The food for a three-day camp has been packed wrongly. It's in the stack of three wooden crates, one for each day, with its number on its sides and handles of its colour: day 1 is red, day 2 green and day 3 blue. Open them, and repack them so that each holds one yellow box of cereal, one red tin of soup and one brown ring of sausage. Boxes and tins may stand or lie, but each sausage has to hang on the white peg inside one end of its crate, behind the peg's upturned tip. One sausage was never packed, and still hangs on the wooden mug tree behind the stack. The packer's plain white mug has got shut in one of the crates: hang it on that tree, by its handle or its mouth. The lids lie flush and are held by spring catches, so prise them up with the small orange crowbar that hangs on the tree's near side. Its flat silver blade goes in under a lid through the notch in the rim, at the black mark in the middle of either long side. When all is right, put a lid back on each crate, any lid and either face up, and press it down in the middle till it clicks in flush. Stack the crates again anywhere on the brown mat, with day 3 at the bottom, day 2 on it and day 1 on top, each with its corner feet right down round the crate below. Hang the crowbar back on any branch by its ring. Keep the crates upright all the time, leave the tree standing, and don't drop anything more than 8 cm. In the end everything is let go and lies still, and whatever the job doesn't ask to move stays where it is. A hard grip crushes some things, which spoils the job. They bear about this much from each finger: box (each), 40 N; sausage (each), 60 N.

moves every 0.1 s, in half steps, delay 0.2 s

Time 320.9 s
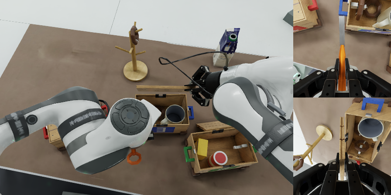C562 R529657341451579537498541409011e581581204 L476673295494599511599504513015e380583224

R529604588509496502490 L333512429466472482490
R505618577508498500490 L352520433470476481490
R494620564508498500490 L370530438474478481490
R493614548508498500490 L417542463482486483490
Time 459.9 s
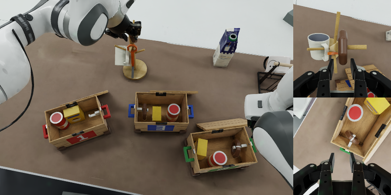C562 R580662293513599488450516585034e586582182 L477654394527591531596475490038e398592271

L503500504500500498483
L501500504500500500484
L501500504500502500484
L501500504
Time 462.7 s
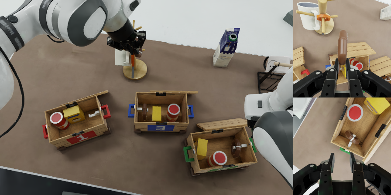C562 R580662293513599488450516585034e586582182 L480645366527595513596474493017e397587256

L347560342483484507490
L345564351482480503490
L346566357482478501490
L338568371482472500490
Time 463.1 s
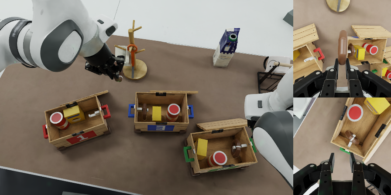C562 R580662293513599488450516585034e586582182 L462652345523597503597477499017e393583236

L336566379481466496490
L336562400480460492490
L339558415481454487490
L387560441488464490490
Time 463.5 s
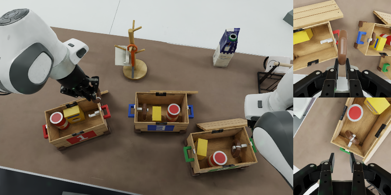C562 R580662293513599488450516585034e586582182 L441662330524597494596477514017e389584221

L434562456495476493490
L475546468500488498490
L493528477502492500490
L497512482504494499490
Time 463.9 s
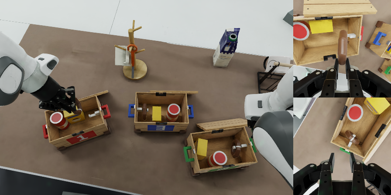C562 R580662293513599488450516585034e586582182 L425670324530595490592475530017e388585213

L495504485504496499490
L493504485504496501490
L493504485504496501490
L493502485504496501490
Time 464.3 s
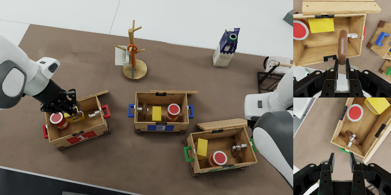C562 R580662293513599488450516585034e586582182 L425672323530595490591474531017e388585213

L495500487
L498498490
L499498494
hold
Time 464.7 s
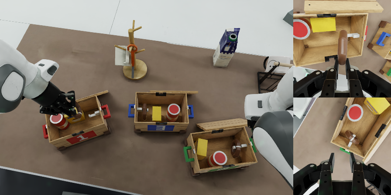C562 R580662293513599488450516585034e586582182 L424673322530595492591474532017e388586211

hold
L503500504
L503500504
L501500504
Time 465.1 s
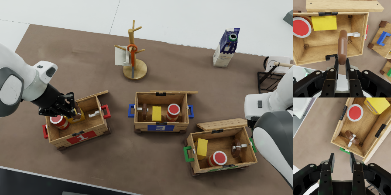C562 R580662293513599488450516585034e586582182 L424673321529595493591474532017e388587208

L501500506
L501500506
L501502504
L503502504
